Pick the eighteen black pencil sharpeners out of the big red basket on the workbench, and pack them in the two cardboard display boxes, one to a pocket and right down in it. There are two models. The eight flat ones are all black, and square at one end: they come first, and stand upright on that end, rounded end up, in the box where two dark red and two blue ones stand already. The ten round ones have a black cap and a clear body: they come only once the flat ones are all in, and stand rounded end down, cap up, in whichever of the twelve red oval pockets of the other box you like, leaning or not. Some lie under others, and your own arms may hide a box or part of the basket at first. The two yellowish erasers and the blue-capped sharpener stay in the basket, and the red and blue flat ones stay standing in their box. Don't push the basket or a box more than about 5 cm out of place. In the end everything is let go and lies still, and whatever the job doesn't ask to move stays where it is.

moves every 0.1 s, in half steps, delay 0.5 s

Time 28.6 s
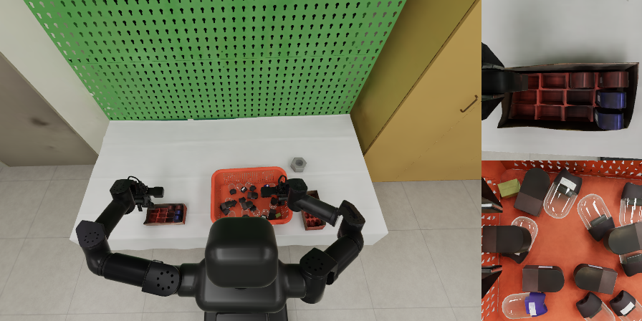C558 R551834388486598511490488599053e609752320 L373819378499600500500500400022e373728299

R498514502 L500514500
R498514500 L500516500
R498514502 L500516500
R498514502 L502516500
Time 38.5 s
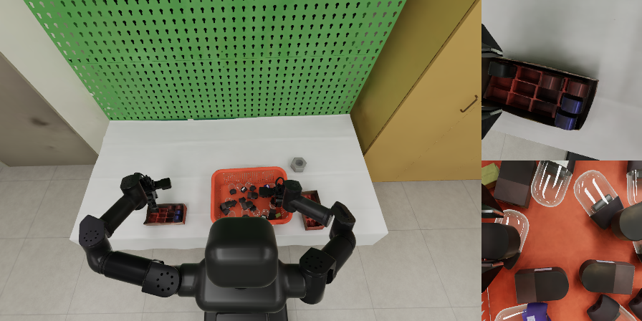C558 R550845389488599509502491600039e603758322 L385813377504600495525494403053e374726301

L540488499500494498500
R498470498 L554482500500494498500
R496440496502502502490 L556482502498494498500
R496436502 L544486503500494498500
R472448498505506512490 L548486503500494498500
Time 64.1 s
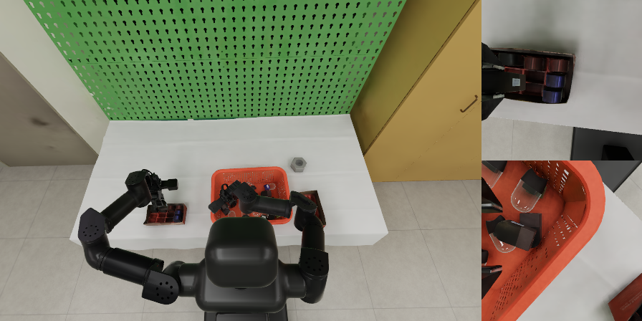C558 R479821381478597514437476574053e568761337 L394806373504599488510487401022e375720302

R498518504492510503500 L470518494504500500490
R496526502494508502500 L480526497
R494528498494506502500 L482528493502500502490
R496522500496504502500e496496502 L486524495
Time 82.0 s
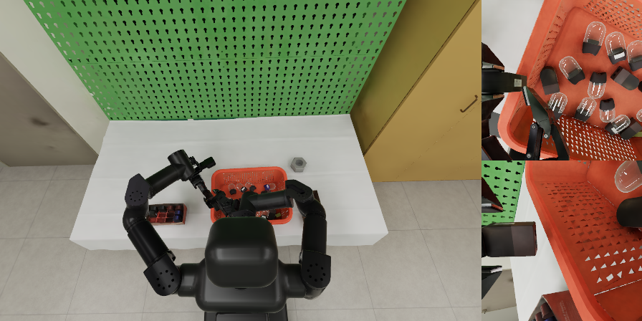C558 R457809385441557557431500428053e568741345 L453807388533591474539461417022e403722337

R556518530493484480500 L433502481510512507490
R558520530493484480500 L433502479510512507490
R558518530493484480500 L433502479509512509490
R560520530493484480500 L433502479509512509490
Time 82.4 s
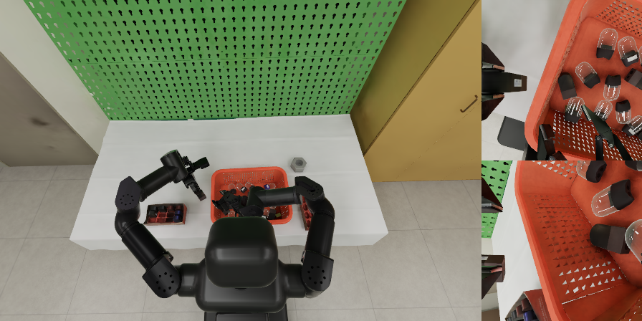C558 R469810383441566547439503421053e576734345 L442803387528593477535468412022e397718332

R558520530493484480500 L435502482510512507490
R556520528493484478500 L435504482510510507490
R556520528493484478500 L435506480510510507490e463518447
R556520528493484480500e488496503 L435508480508512507490e466522446
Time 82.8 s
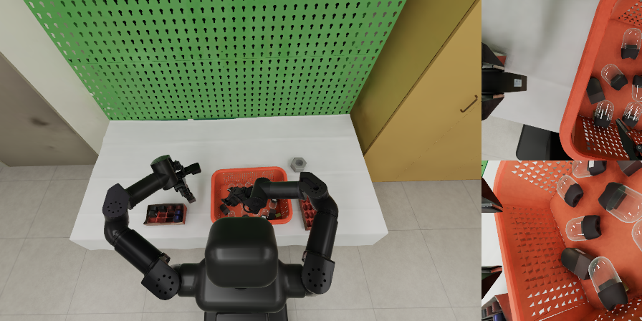C558 R480815387446576535451505413053e577728345 L428804384520596481528476407022e388717324

R558522528493484480500e488500503 L437512478508512505490
R553522524491486481500 L435514478510510505490
R555524524493484480500 L433512477510510507490
R556522526493484480500 L435510480510510507490
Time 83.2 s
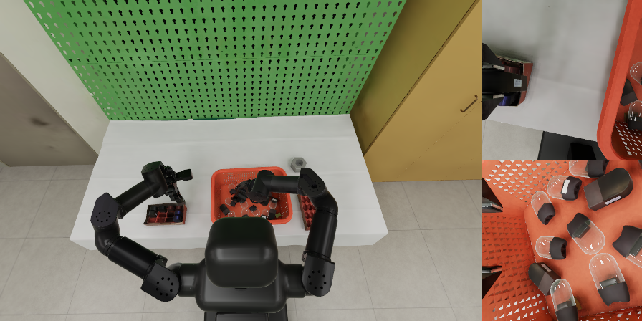C558 R491820391454586523463506407053e576723346 L415804380513598486520484403022e382718315

R554526526493484480500 L439512480508512507490
R548526525495486482500 L443514482508510505490
R533520516497490488500e488520501 L459512487506506502490
R517524509498494494500e496530500 L470518492
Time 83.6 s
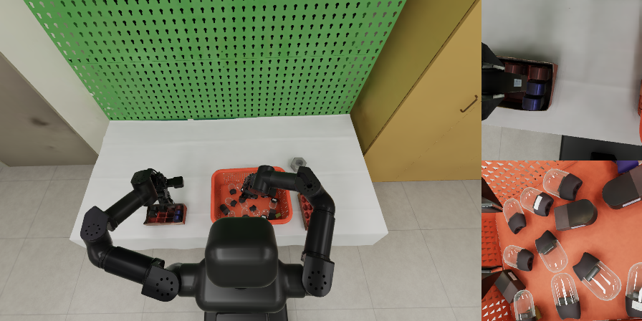C558 R503825395465593512476504403053e572722347 L402806376507599492512491401022e376722304

R506528504498498498500 L480524497504502502490
R504528502498498498500 L482526495
R502522502 L486524493
R504518502498498498500 L488518497502502502490
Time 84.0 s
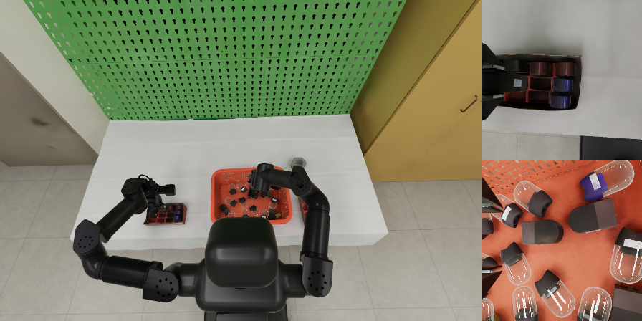C558 R513829399477597505487502401053e567723347 L391809373502600497504497400022e372725296

R502516502 L488516497
R500514504e500524498 L490516497
R502514502500498498500e502526496 L488516497
R500514502 L490516497
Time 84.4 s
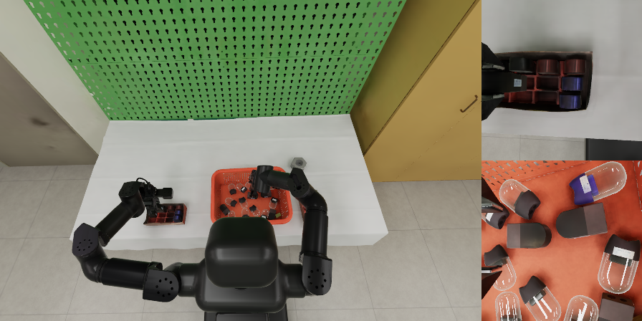C558 R515834400479598503489501401053e566728347 L387813372501600499502499400022e372726293

R500508502 L494510498
L496504498
hold
hold
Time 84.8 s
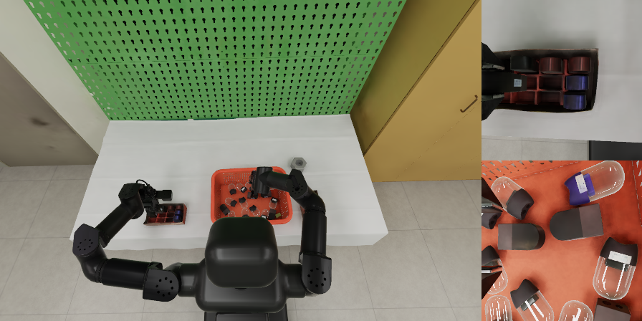C558 R516838401481598502491500400053e565731347 L385816372500600500501500400022e372727293

hold
hold
R494504502499500508493 L496506500
R490508503501500518493 L496512500
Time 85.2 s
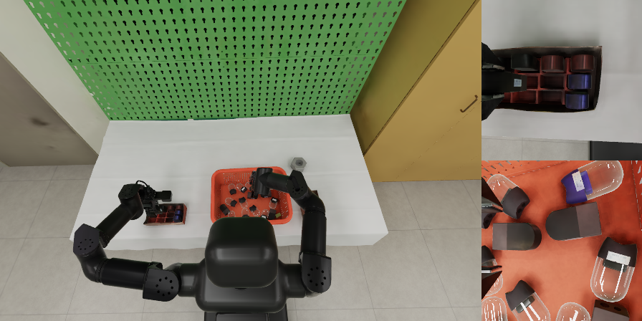C558 R516839401481598502491500400053e566733347 L385817371500600500501500400022e372727293

R496514502503500520494 L496514500
R496514502503500520500 L500514500
R492514497499500516500 L500514500
R496514500499502512500 L500514498
R496514502500502506500e511524493 L500514500
R498514502e502522494 L502516500
R494514498 L502516500
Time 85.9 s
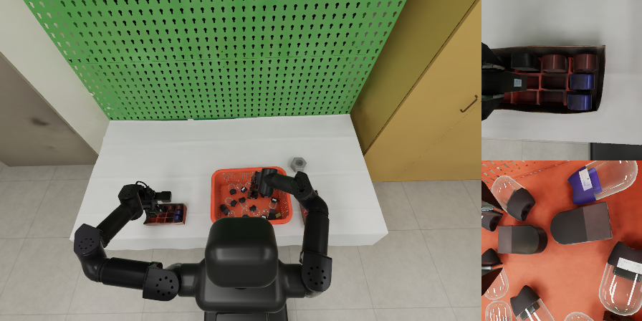C558 R514841402470595503491501400047e569736346 L384819371500600500501500400022e372727294

R496516498 L500514498
R494514500 L500514500
R492514499 L500514500
R494514502 L502514500
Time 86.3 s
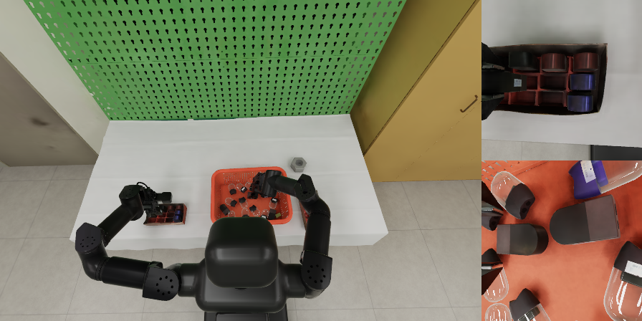C558 R513843402463593503491500400046e572740345 L384821371500600500501500400022e372727295

R494514500 L502514500
R494514500 L500516502
R494514500 L500516500
R496516500 L500514500
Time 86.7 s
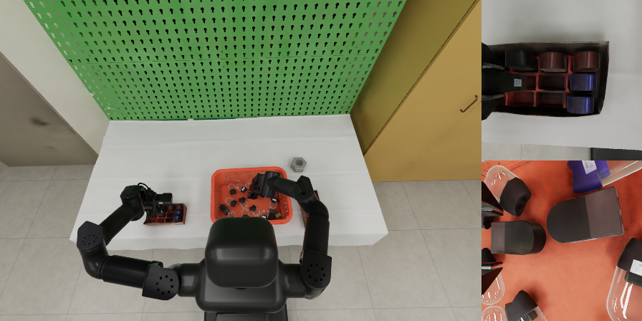C558 R512846402463593503491500400046e571742344 L384824371500600500501500400022e372727296

R496516500 L502514500
R496510498e500516494 L500510500
R500504498e504510496 L500504500
hold
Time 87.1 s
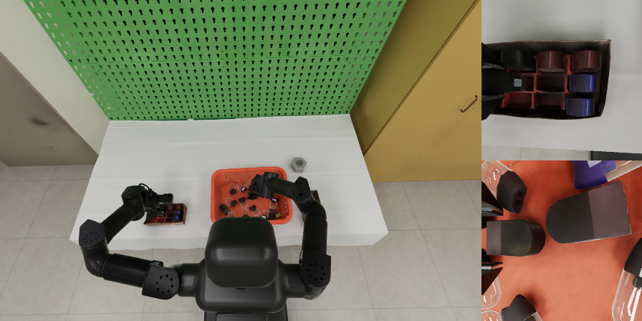C558 R511848402463593503491500400046e568744344 L384827372500600500501500400022e373727298

hold
hold
L504504500502502500490
L506508500
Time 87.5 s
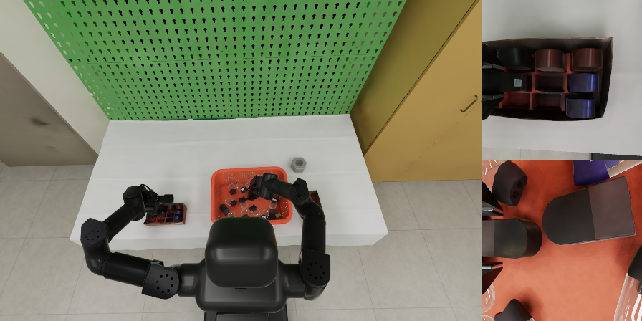C558 R510851402463593503491500400046e567747344 L384829372500600500501500400022e373728299

L506512498
L504514498
L502516498
L500516498
L500510498
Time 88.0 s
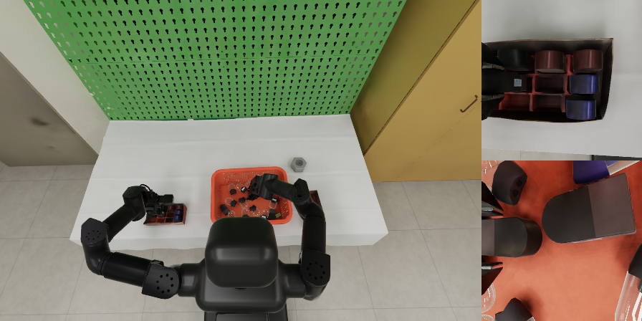C558 R510851402463593503491500400046e567747343 L384829372500600501501501400022e373728299

L500504500
hold
hold
hold
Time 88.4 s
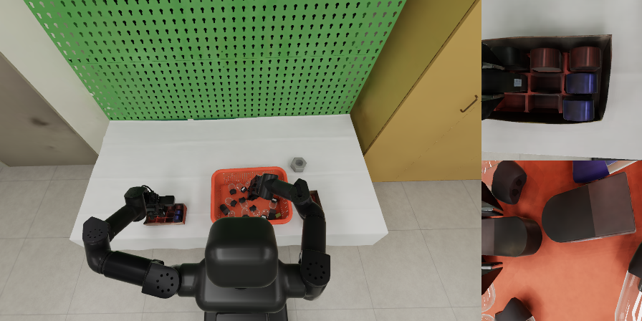C558 R510851402463593503491499400046e567747343 L385832372500600501501501400022e374728300

hold
R500500500500500500460 L500500500502500500533
R500500500500500500460 L500500500502500500533
R500500500500500500465 L500500498500500500528
R498500500500500500465 L500500500500500500510
R498500500500500500465
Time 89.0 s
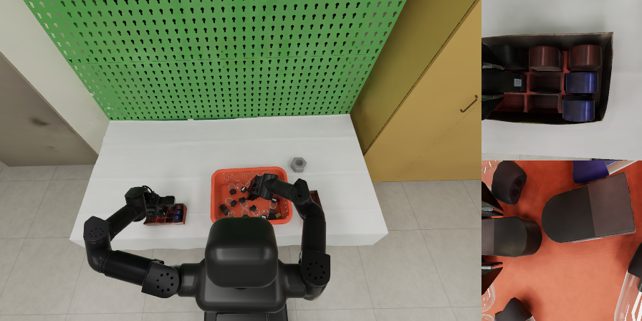C558 R510851402463593503491499400046e567747343 L385833372500600501500501400022e374728301

hold
hold
hold
L500470500
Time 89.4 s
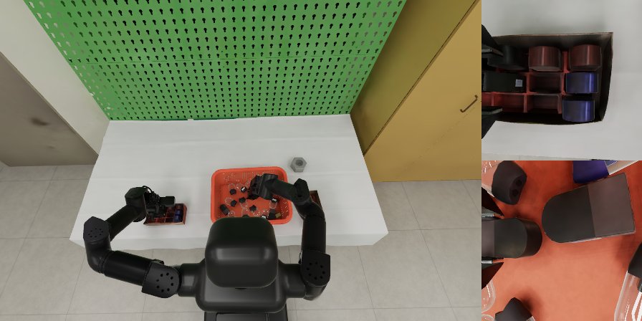C558 R510851402463593503491499400036e567747343 L385833372500600501501501400052e374728300

L500440500
L502438506
R506466500 L522434503510502501500
R512430499 L540426497516508505500
R498424498494514504490 L563442494520512505500
R480440493486528505490 L569468493522514505500
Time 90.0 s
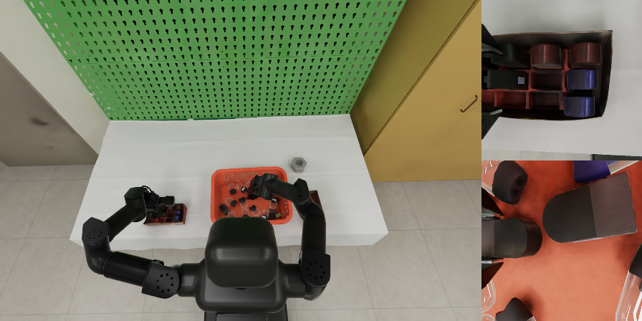C558 R510851402463593503491499400036e568747344 L384830371500600500500500400053e373728299

R467462484482532505490 L573484487522514505500
R463472485482530505490 L573488485522514505500
R463478485482530505490 L573490483522516505500
R465480486482532505490e480516499 L571492481520516507500
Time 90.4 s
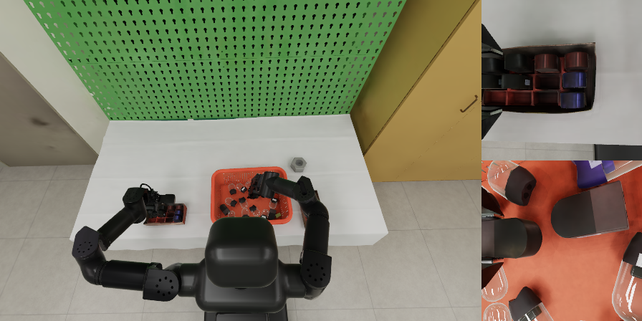C558 R511843401463593502488498401036e571742344 L389817371496600507497507400053e371728290

R465480484480534505490e480518499 L572492479520514507500
R461480481480534507490 L576494479520516507500
R463480483482532507490 L576494479520516507500
R465480484482532507490 L576494479518516507500
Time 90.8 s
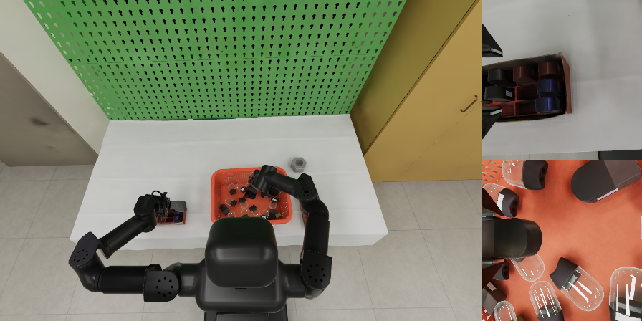C558 R506836398461592499467485407036e570740345 L402812369493597524487523404053e370730285

R465482484480532505490 L576494477518516507500
R463482483480532505490 L576496477518516507500e516514559
R463480483480532507490 L576498475518518507500e523524570
R465480482480534507490 L576506469514516507500
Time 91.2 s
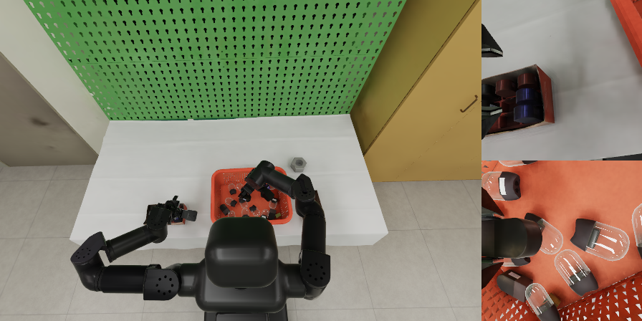C558 R499832394458591496447472420036e565742345 L416810367490591541476537410053e370731286

R467482482480534507490 L576506471514516507500
R465482482480532507490 L578502473516518507500e563550600
R465484482480532507490 L574504473515518509500e558578562
R463482481480534507490 L572506475519516511500e550598531
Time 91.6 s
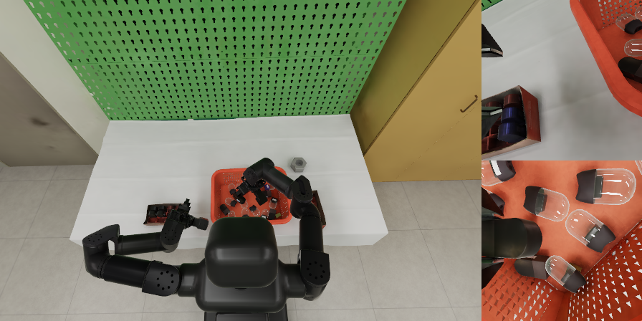C558 R493828391454589494431461439036e562745345 L429806366489582557464550421053e374732298

R467484482480534507490 L580504475521516509500e544608507
R467484480480532507490 L584502474523516510500e539610489
R467484480480532507490e527530484 L576506475521512509500e532602470
R467484480480532507490e527526482 L570504479518512507500
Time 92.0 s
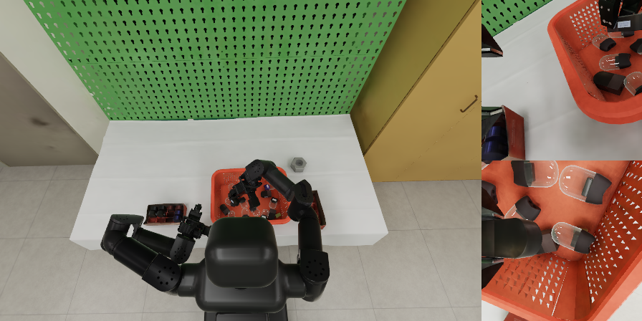C558 R486824388450587493421452463036e561750343 L443803362491573568455558432053e383738315

R471486478480530503490 L560512500514510507500
R469486478480528503490 L551518517514510505500e527548488
R479488485488518503490 L531512520510506503500e512536477
R487494491494512504490 L507520517
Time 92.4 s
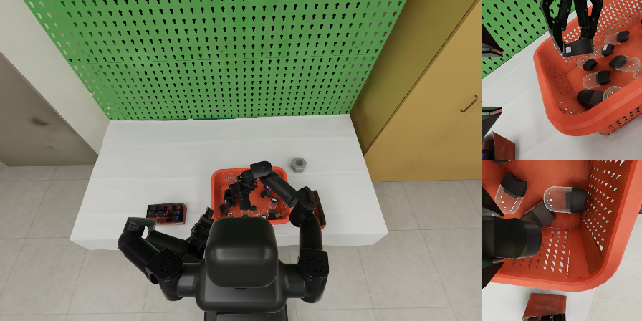C558 R479820385446584494417445491036e565757340 L458801359495560580443564449053e390755317

R490494495494512504490 L500518524
R490494493494510502490 L500516528
R492494495494508502490 L500510524e497510484
R494496496496506502490e508496501 L501508518e495512478
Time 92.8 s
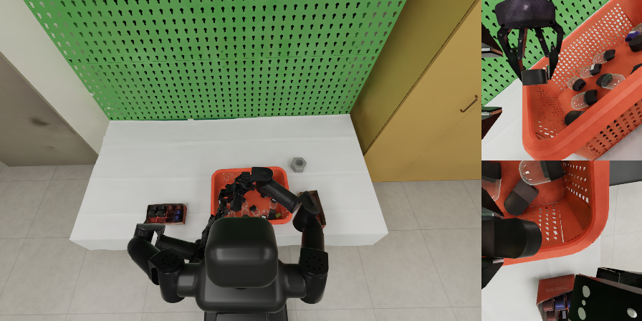C558 R473817381443582494418444515036e568762336 L469802360499550587437567461053e395766314

R496496498498506502490e510494503 L495512512
R498498498498506500490 L497510512
R496496498 L499508514
R496498496498504500490 L499506516
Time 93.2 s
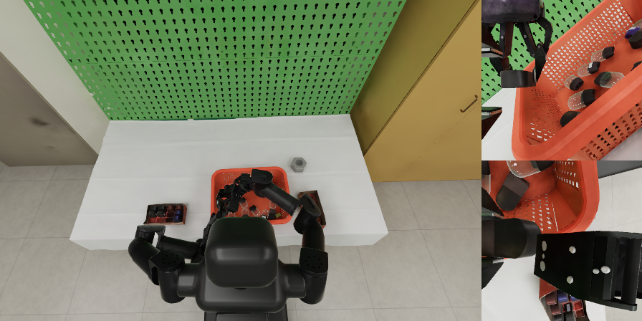C558 R471816380441581495421444524036e570764335 L470806365499550587437567461053e396768313

R496498498498504500490 L501504512
L499502508e499506492
Le499506490
hold
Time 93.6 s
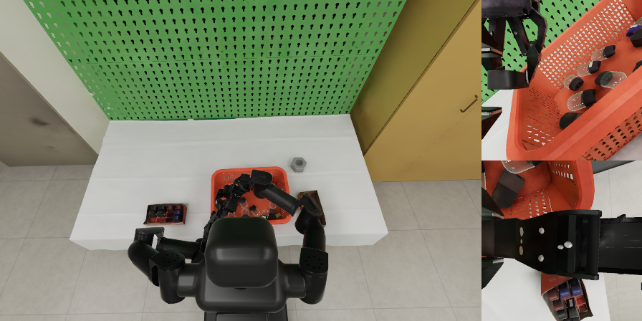C558 R470816380441580496422444529036e571764335 L470808367499550586437567461053e396769311

hold
hold
hold
L500502498502500502460
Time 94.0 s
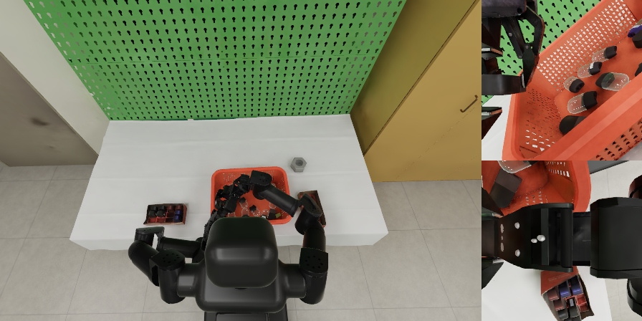C558 R470816379441580496423444530036e571765334 L470808369499550587437567461053e396770311

L500504498502500502460
L500506498500500500460
L500504500498500500476
L500502500500500500478
L500502500500500500478
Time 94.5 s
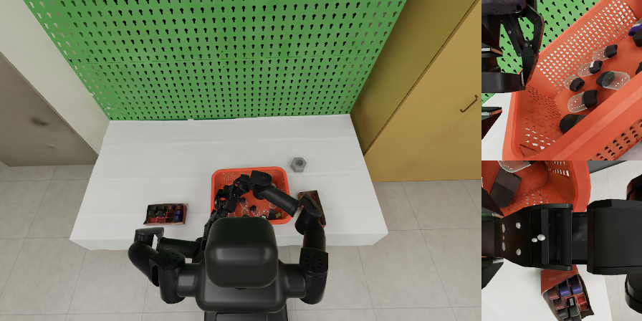C558 R469815379441580496423444531036e571765334 L470808369499550587437567461048e396770311

L500502500500500500478
hold
R500500500500500500519
R500500500500500500519
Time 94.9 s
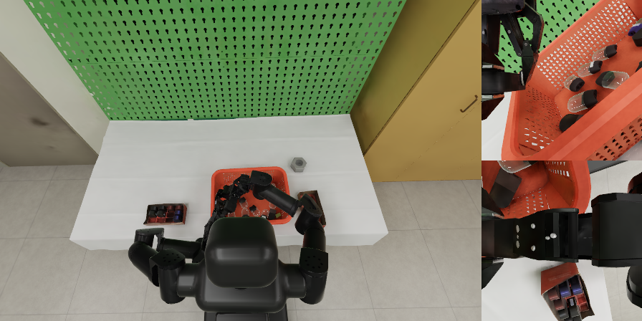C558 R470815379441580496423444531036e571765334 L470809369499549587436567461022e396770310

R500500500500500500516
R500500500500500500505
hold
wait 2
R518480503500502500500
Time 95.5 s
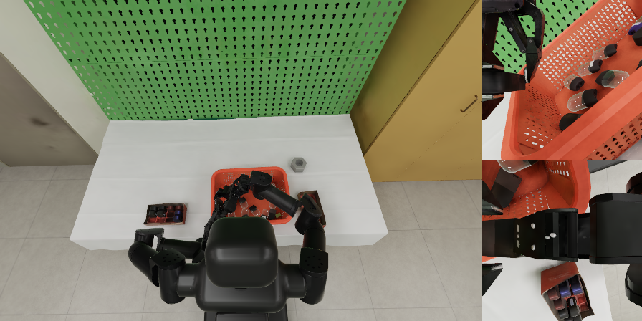C558 R470815379441580496423444531050e571765334 L470809369499549587436567461022e396770310

R538460505500504500500
R553464514498512498500 L491490485496498500490
R557476516498518494500 L484482471492496497490
R557498514499524492500 L461484477484490493490
R557512514497528492500 L440490492479486491490e458468473
R557522514497530490500 L429490505476484492490e452458471
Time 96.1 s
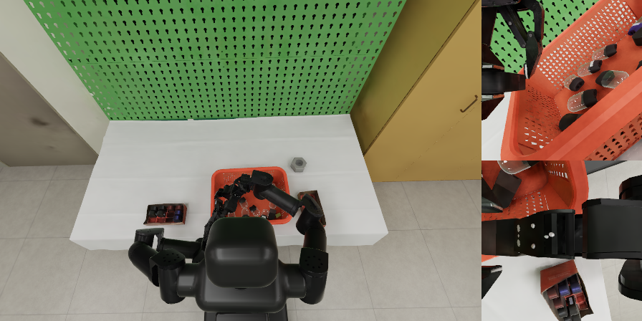C558 R471813379440580496423444531053e573764334 L470809369499549587436567461022e396770310

R557524516497530490500 L429490507476484492490
R555522514497530490500 L431490509479484491490
R557524514497530490500 L431486511481484491490
R557522514497530490500 L429486511479482491490
